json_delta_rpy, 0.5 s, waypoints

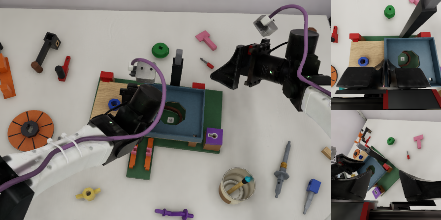R 452 -164 152, 56 73 -40, 54 -68 -49, 89. L 381 46 88, 80 -10 -59, -12 -99 1, 8. Camera -12 22 863, 44 -4 -90, -1 -100 4

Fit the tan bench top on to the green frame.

{"right": {"grip": 1.00}, "left": {"position": {"x": 9.1, "y": -1.6, "z": -0.6}, "rotation": {"roll": 0.3, "pitch": 0.3, "yaw": 0.0}, "grip": 0.00}}
